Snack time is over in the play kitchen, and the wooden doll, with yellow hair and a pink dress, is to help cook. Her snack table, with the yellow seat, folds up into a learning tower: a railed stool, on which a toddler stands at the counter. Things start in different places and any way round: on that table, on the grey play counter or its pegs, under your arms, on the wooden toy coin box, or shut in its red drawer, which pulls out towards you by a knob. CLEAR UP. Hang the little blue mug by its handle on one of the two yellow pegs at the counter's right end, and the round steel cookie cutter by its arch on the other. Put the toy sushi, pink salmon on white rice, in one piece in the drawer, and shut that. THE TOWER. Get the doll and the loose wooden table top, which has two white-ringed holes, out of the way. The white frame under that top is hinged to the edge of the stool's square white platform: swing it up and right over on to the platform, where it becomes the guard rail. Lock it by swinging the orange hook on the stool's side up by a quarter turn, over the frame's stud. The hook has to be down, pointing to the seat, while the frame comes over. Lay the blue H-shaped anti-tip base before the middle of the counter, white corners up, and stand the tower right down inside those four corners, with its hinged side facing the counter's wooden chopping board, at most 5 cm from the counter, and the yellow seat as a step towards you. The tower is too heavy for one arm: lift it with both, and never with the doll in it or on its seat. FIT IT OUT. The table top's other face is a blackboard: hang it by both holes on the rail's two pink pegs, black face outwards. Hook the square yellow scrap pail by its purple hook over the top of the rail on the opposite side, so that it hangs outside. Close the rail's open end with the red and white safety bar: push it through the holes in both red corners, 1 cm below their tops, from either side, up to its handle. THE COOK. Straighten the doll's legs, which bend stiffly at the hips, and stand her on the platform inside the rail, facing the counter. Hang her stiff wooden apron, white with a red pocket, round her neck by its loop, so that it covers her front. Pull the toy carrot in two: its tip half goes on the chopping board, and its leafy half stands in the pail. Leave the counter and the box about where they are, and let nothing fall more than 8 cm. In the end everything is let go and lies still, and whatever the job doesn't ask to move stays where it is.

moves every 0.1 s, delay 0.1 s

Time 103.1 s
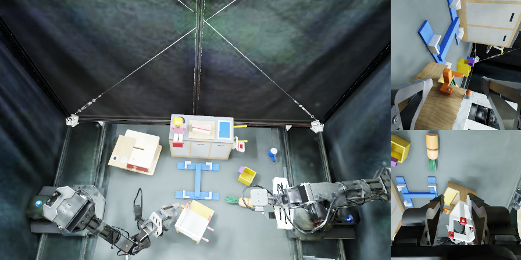C564 R559740297473596501497500400031 L485789307564534569484594469064

R497500496
R496500496
R496500496
R496500496
R496499496
R497500496
R497500496
R498500497
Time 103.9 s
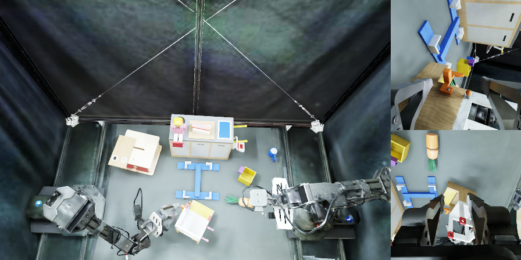C564 R559740297473596501498500400031 L485789307564534569484594469064

R497499497
R497499497
R498499497
R498500497
R498500497
R498500497
R498500497
R498500497
R498500497
R498499497
R498500497
R498500497 L506502506
R498500497 L511506513
R498499497 L515505517
R498499497 L515503515
R498499497 L510501508
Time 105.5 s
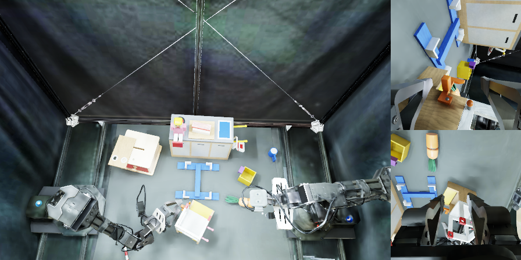C564 R559740297473596501498500400031 L488791311563534569483594469065

R498500497 L506495504
R498499497 L505490502501501498500
R498500497 L504486502507501495500
R498500497 L503483500513501492500
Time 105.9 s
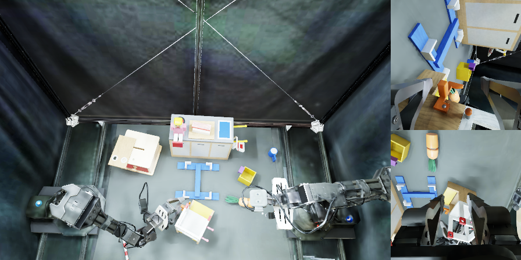C564 R559740297473596501498500400031 L489790314564533570484594470065

R498499497 L501484498517500490500
R498500497 L500486495518501490500
R498499497 L501489494512501493500
R498500497 L501492495506501496500
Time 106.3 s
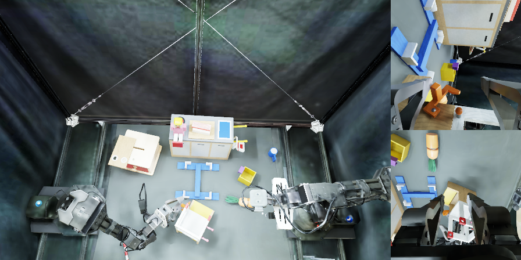C564 R559740297473596501498500400031 L489786315566514574493599488065

R498500497 L501495495502501498500
R498499497 L502496494
R498500497 L502496495
R498500497 L502496495
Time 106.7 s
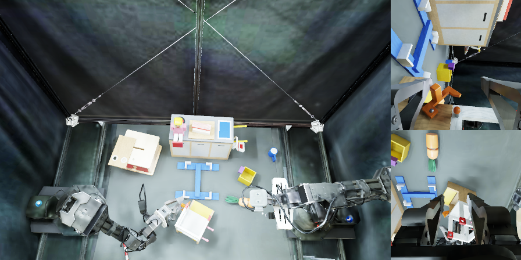C564 R559740297473596501498500400031 L489785315566511575494599491065

R498500497 L501497495
R497499497 L501497495
R498500497 L502497495
R498500497 L502497495
R498500497 L501497495
R498500497 L501497495
R498500497 L502497495
R498499497 L501497495
R498499497 L501493492504502496500
R498500497 L500490490509502493500
R498500497 L499488488513502491500
R498500497 L498487486516502490500
R498500497 L497487484514502491500
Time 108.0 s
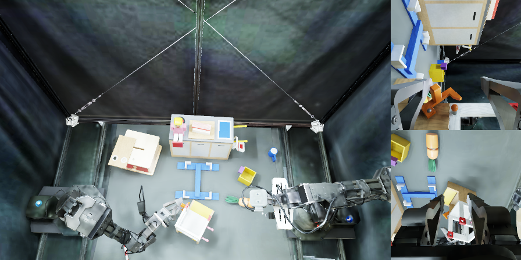C564 R559740297473596501498500400031 L489783314566501575499600500065

R498500497 L497487485511502493500
R498499497 L499490487506502495500
R498499497 L500494490502502497500
R498500497 L501495492
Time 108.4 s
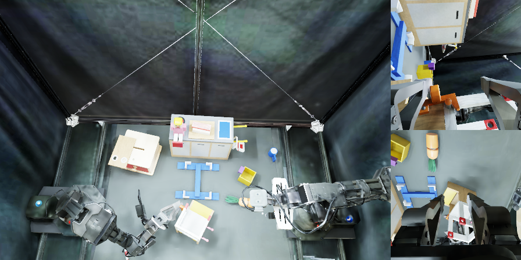C564 R559740297473596501498500400031 L488780311566485574507599514065

R498499497 L501496492
R497499497 L501496492500502498500
R497500497 L501496492
R498499497 L501496493
R497500497 L501496493
R498499497 L501496493
R498500497 L501496492
R498500497 L501496493
R498499497 L500496492
R498500497 L501497493
R498500497 L501497495
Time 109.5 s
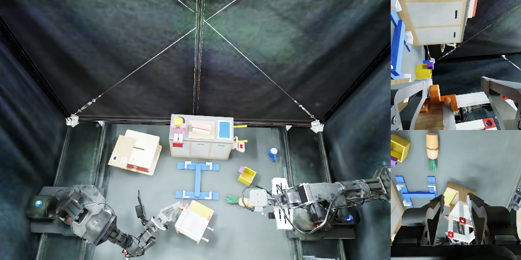C564 R559740297473596501498500400031 L488780311566485574508599514065

R498500497 L501497496
R498500497 L501497495
R498499497 L501497495
R498500497 L501497495
R498500497 L501497496
R498500497 L501497496
R498500497 L500498495
R498500497 L501497496
R498500497 L501498496
R498500497 L501498498
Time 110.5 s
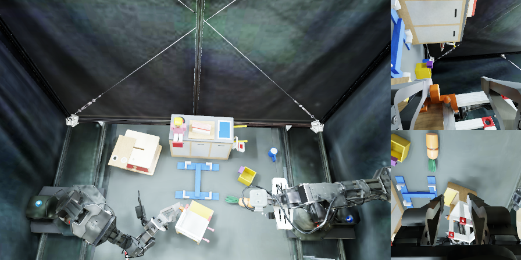C564 R559740297473596501498500400031 L488780310566484573508599514065

R498500497 L501498498
R498500497 L501498498
R498499497 L501498499
R498500497 L501498498
R498500498 L501498499
R498499498 L500498498
R498500498 L500499498
R498500498 L500499498
R498499498 L501498499
R498499498
R498499498 L501498499
R499500498 L501498498
R498499498 L500504499
R499500498 L499510500500498500500
L494514500
L489516501501497501500
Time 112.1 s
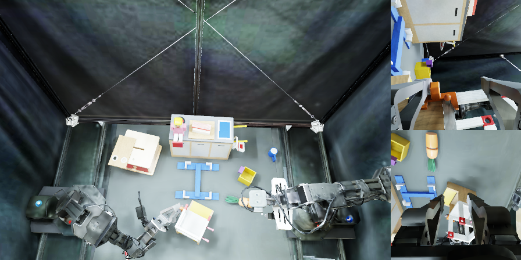C564 R558740297473596500498500400031 L488781309566484573510599513065

L482514503501497502500
L477510503501497502500
L471510496500497502500
L467511490499496501500
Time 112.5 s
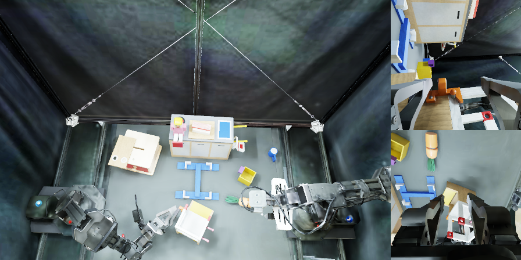C564 R558740297473596500499500400031 L483783307565483574512599513065

L474504493495495495500
L481497500492494489500
L486492509491493486468
L490489510490493484468
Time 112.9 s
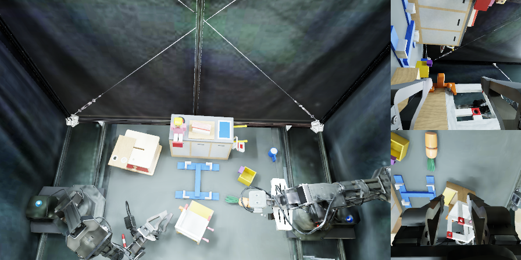C564 R558740296473596500499500400031 L476783302562482577521598505059

L490487508489493483480
L491486507488494483500
L491486507489494483500
L490486506489494482500
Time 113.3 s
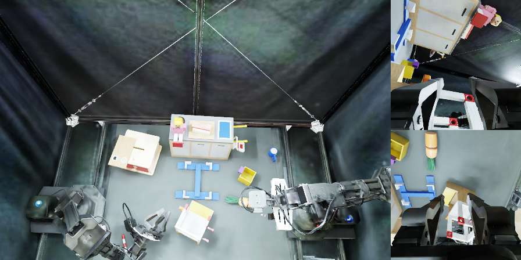C564 R558740296473596500499500400031 L474778304553480582542590494034

L489486507489493482500
L489487506489494482500
L489487506489494482500
L489487505489494481500
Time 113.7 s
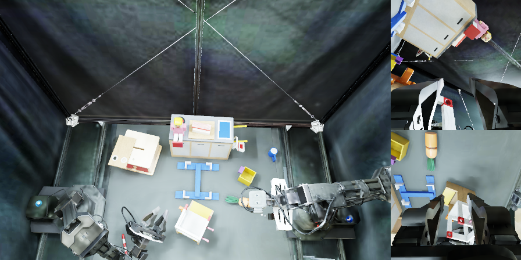C564 R558740296473596500499500400031 L471774304546480587560578486034

L489488505490494481500
L488488505490494481500
L488489504490494481500
L487490504491493481500
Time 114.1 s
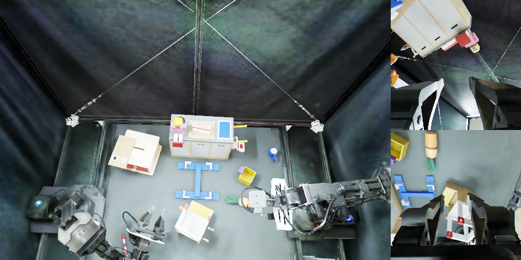C564 R558740296473596500499500400031 L467769304536481592580557480034

L488491503491493481500
L488491503491493481500
L489491503491494481500
L489492503491493480500
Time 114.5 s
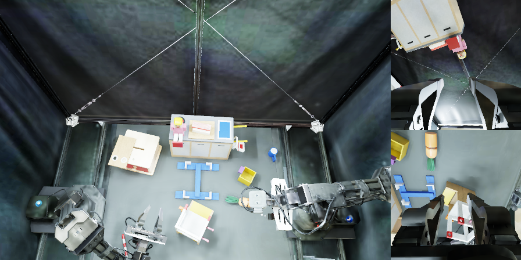C564 R558740296473596500499500400031 L464766304526484595592533481034

L490492503491493480500
L491493503490493480500
L492493503490494480500
L493494504490493480500
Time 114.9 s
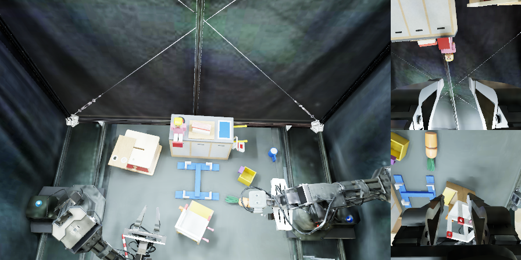C564 R558740296473596500499500400031 L461764304517488598598507484034

L494494504490493480500
L494494504489493480500
L495495505489493480500
L496495506489492480500
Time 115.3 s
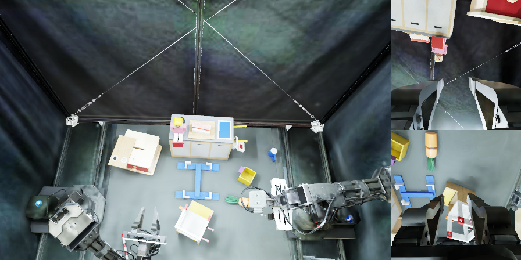C564 R558740296473596500499500400031 L459762302510496599598482489034

L497496506489492480500
L498496506489493480500
L499498506492495487500
L500499506495496494500
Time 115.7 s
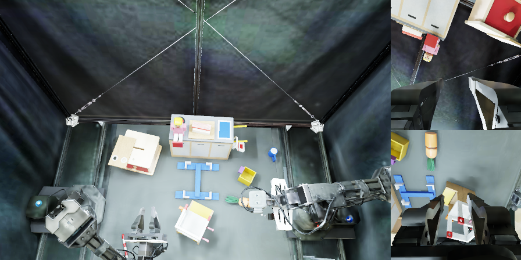C564 R558740296473596500499500400031 L458761302505506600591460498034

L500500506498497497500
L500500506498497498500
L500500506498498498500
L500500506498498498500
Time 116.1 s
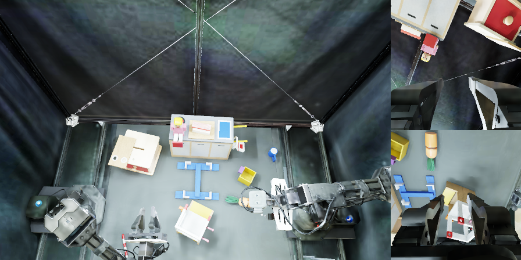C564 R558740296473596500499500400031 L458761302504508600590457500034

L500501506498498499500
L500501506498498499500
L500500506498497498500
L500500507499497498500
L500500506499498498500
L500500506499498499500
L500500506
L500500506
L500500506499497499500
L500500506499498499500
L500500505
L500500503
L500500504
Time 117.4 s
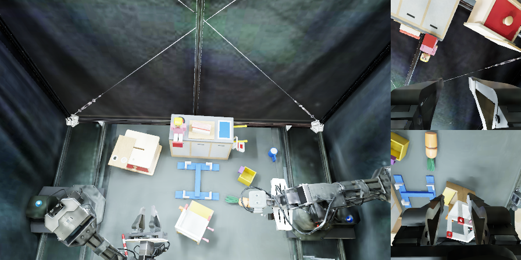C564 R558740296473596500499500400031 L458761303503508600590457500034

L500500503
L500500503
L500501503
L500500503
L500501503
L499500503
L499500503
L500500503
L500499503495497492500
L500499502492495485500
L501498502490493481500
L502497501490492480500
L502497500490492480500
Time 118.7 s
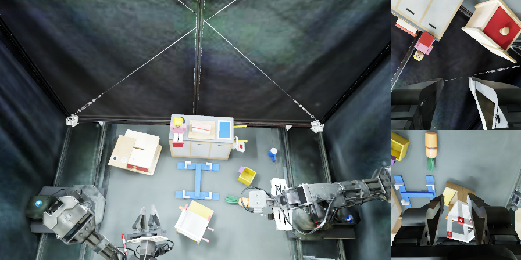C564 R558740296473596500499500400031 L458760303501514599583445507034

L502496499490492480500
L503496500490492480500
L503496499490492480500
L504496499490491480500
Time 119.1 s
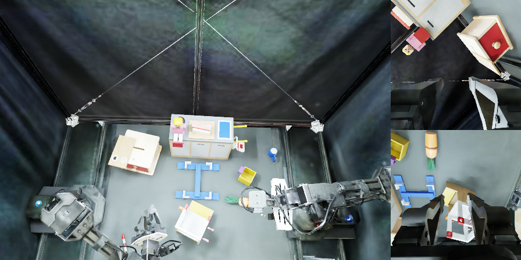C564 R558740296473596500499500400031 L459759302497525597567428520034

L504496498490491480500
L504495498490491480500
L504495498490491480500
L504494497491490480500
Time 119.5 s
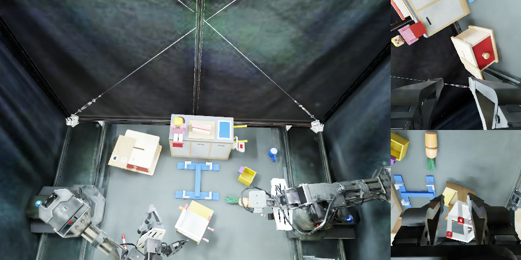C564 R558740296473596500499500400031 L460758300495537593543417536034

L505494497490489480500
R490502501499492502500 L505494497490489481500
R480505502498484504500 L505493497490489481500
R472508504497481504500 L506492496491489481500
